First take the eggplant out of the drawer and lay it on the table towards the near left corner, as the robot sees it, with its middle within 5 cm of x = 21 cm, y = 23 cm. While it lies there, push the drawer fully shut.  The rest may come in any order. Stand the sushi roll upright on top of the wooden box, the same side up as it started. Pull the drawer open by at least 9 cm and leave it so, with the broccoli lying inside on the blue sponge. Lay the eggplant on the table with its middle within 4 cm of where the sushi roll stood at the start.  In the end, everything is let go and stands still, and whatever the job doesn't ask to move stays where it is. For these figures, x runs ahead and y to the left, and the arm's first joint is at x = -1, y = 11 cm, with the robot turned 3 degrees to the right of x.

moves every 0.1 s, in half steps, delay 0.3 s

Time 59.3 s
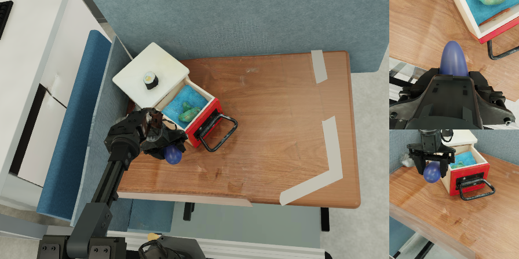C561 R448662322502600499405501469039

R577498504498508499490
R549504502497506501490
R548516501497508503490
R557522504
R572522506498508499490
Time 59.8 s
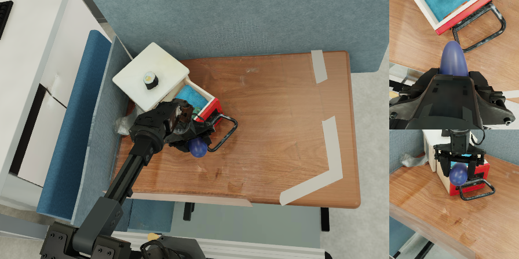C561 R462660324502600501404502473039

R564540504498508499490
R557556506
R547556503
R534558502
R521558503
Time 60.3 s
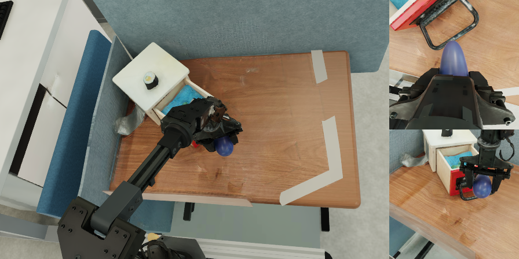C561 R475665324501600499403501476039

R513558499
R508546497
R502540496
R501534498
R499532497
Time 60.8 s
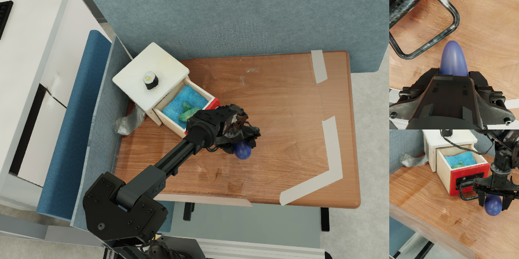C561 R482677326502600500403502477039

R498530495
R500526496
R499522497
R497522497
R497524497
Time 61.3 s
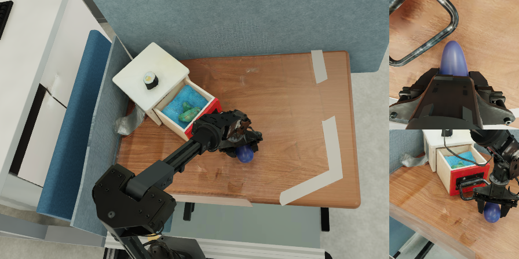C561 R483682326502600500403502477039

R497522497
R497516497497500501514
R497512497497500501512
R497510497499500502510
R497508497
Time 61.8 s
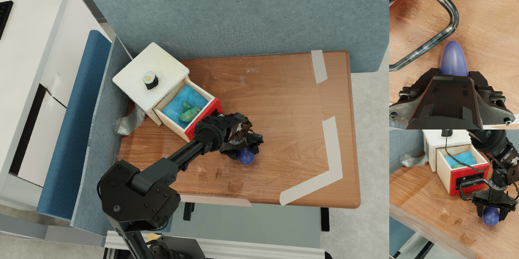C561 R483685326502600500403501477039

R499508497
R499506497
R501504498
hold
hold
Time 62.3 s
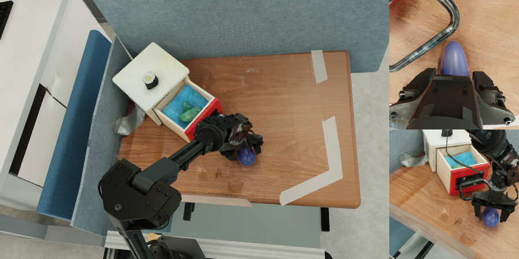C561 R483686326501600500403501477049

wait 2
R500490500
R497482501
R500454500
R500430500
R502410505
R503404508
R502418505
R500430504
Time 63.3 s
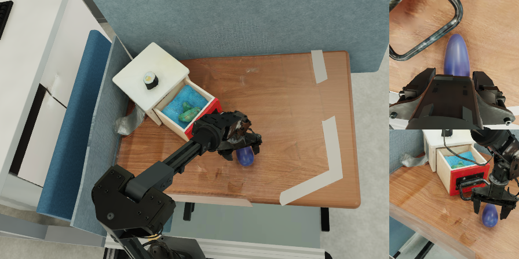C561 R482679324499600497403499477049

R501450503
R500466504
R499478502
R499486502
R499488502
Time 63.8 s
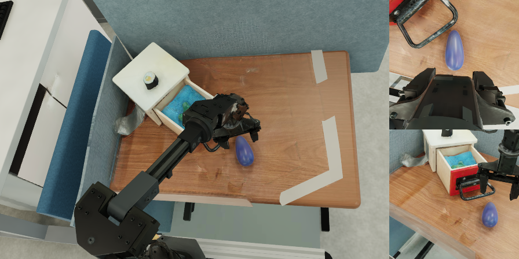C561 R483664325500600499403499477049

R499490502
R497490501
R499490502
R499492502
R500496500
hold
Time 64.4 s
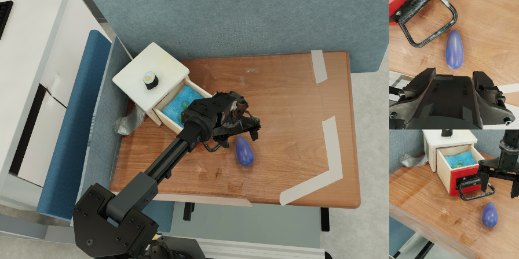C561 R483663325500600499403500477049

hold
hold
hold
hold
hold
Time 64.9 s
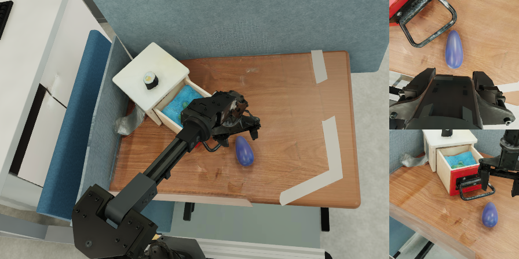C561 R483662325500600499403500477049

hold
hold
hold
hold
hold
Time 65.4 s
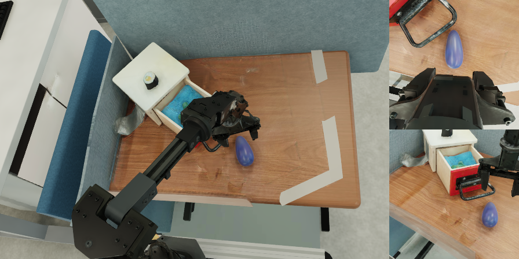C561 R483662325500600499403500478049

hold
hold
hold
hold
hold
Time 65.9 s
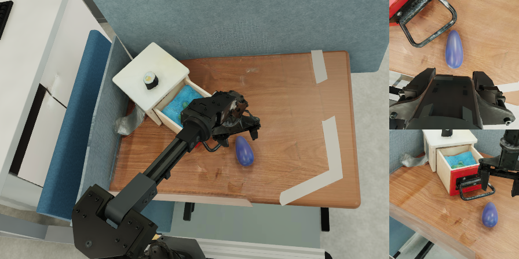C561 R483662325500600499403500478049

done
